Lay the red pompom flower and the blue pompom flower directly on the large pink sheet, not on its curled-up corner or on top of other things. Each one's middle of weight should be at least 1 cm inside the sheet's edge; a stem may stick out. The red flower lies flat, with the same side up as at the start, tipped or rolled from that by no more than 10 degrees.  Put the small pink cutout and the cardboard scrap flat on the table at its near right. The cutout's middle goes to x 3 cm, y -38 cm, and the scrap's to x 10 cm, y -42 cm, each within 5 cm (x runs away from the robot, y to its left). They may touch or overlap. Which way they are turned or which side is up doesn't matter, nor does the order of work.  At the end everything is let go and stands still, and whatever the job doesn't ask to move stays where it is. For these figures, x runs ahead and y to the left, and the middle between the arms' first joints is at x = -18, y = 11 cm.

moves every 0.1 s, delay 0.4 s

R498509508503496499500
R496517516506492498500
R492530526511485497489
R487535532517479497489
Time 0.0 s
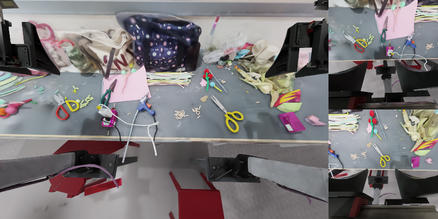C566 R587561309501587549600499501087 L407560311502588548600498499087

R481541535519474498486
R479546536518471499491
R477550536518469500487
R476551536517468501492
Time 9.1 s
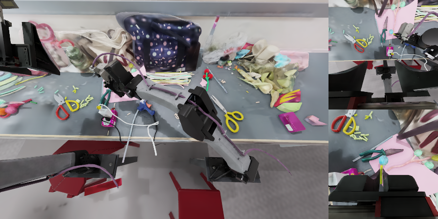C566 R429620332423552536541498591007 L407560311502588548600498499087

R510532500497504494495
R509522501498503496495
R508518501499502496495
R508517500499502496495
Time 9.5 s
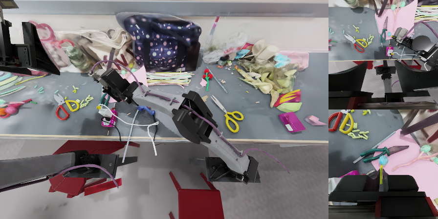C566 R427626329426555540547499588007 L407560311502588548600498499087

R508517500499501496495
R507517500498501496495
R506515500499501497495
R505512500
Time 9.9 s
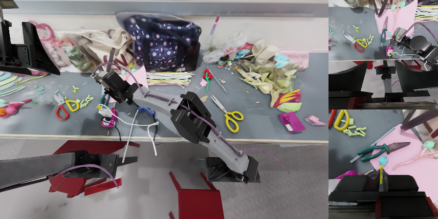C566 R428628329428556540549500587007 L407560311502588548600498499087

R504507500499501499515
R501501501500500500515
R500486502501500502512
R499472502502500504500
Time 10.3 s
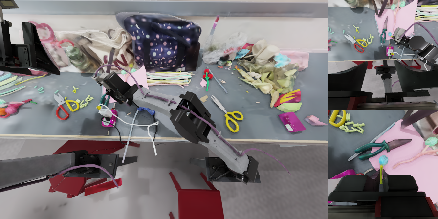C566 R429632329429558540549499587007 L407560311502588548600498499087

R500446504505501508500
R502421505507502511500
R526413510507509512500
R548410516508516513500
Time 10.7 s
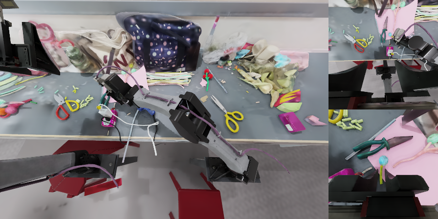C566 R430633328430559540549499587020 L407560311502588548600498499087

R568425520506521511505
R581445527504526509505
R587464528502528506506
R588474525500528505500
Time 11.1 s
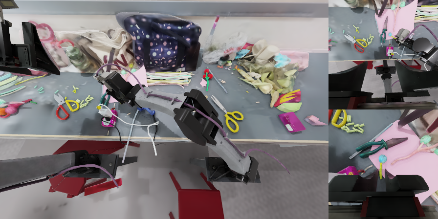C566 R434625328429555544552499585020 L407560311502588548600498499087

R585472522501527506505
R584467522503527507500
R584464523504527508500
R584466522504527508500
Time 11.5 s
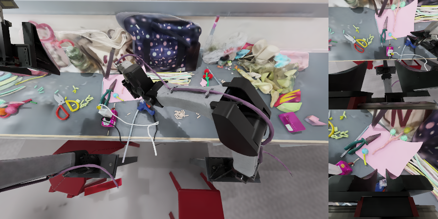C566 R459616333440552561571499570027 L407560311502588548600498499087

R585469522504527507506
R584472520504527506506
R584473520505527506506
R584474519505526506500
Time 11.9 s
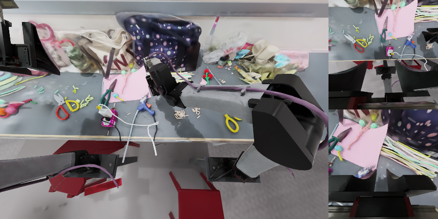C566 R491616340462553576590501544031 L407560311502588548600498499087

R585475518505526506500
R584475517505526506500
R583476516506525506505
R582478515506525505505
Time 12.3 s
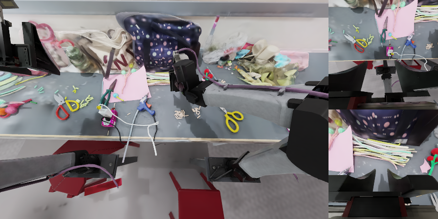C566 R515615345481553583598502521038 L407560311502588548600498499087

R575486513504522504505
R567492511502520503500
R546504507499514501500
R530516503496509500500
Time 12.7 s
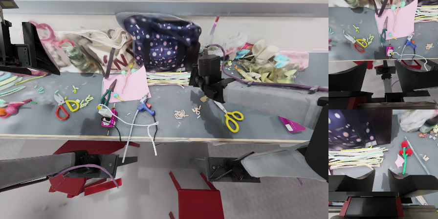C566 R547614351507552585599505489043 L407560311502588548600498499087

R515520501495505499500
R509517501496503499500
R506504502
R506497502
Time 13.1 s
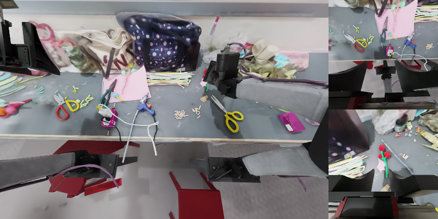C566 R563616354520553582596506472045 L407560311502588548600498499087

R506493503
R506493503
R506493503
R505493503
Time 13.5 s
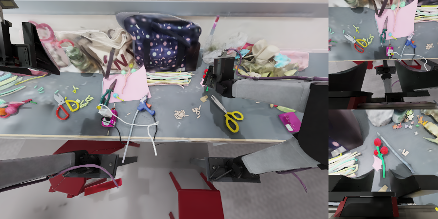C566 R565623353522558578596503471045 L407560311502588548600498499087

R504493503
R502493503
R501493503
R500493502
R499493502
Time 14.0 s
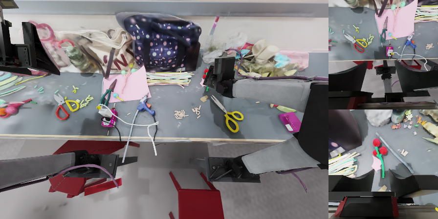C566 R566623353523558578595503470045 L407560311502588548600498499087

R499494502
R499494502
R499494502
R499494502
R499494502
R499494502
R500495502
R499496502
R500497502
R500498501
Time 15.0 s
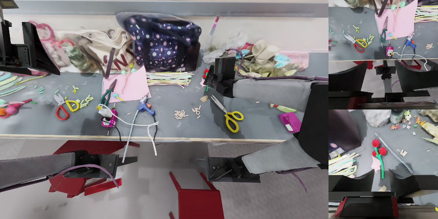C566 R567623353524558578595503469045 L407560311502588548600498499087

hold
hold
hold
hold
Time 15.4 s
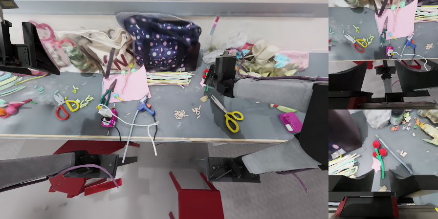C566 R566622354524557579595504469045 L407560311502588548600498499087

R499513500497499500490
R498526500494499499490
R498535499491498499487
R498545497489498498493
R499544493489498498500
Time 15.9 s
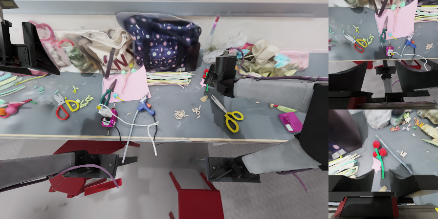C566 R566622354523557579595504469043 L407560311502588548600498499087

R499538493490498498500
R499528495493498499500
R498523495494498499500
R498520496495498499500
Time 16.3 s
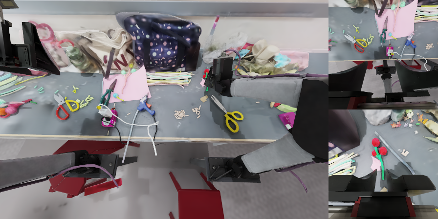C566 R566627354524560576595502469029 L407560311502588548600498499087

R499519496495498499500
R499519496495498499500
R498520495494498499500
R498517495495498500471
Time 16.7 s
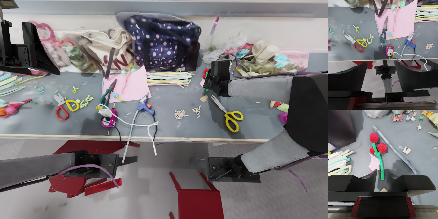C566 R566630354524562575595500469029 L407560311502588548600498499087

R498509497497499500471
R499504498498499500489
R499503499499499500494
R499489499502499501494
R499476498505499501494
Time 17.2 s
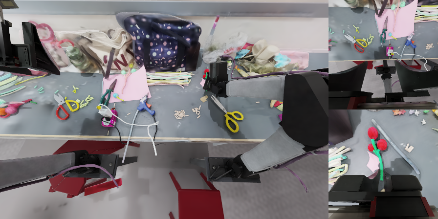C566 R566634353524564573595499469010 L407560311502588548600498499087

R491453494511499503494
R484430491517498504494
R463436478514496504494
R442457466508493504494
R431482457501492503494
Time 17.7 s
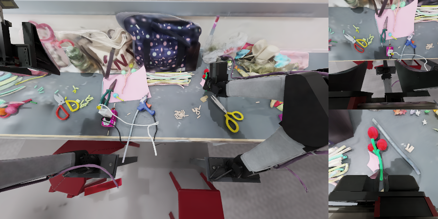C566 R566633353523564573596499470008 L407560311502588548600498499087

R432491456500494502494
R433489463501497503494
R432484470503498504494
R428478482505499505494
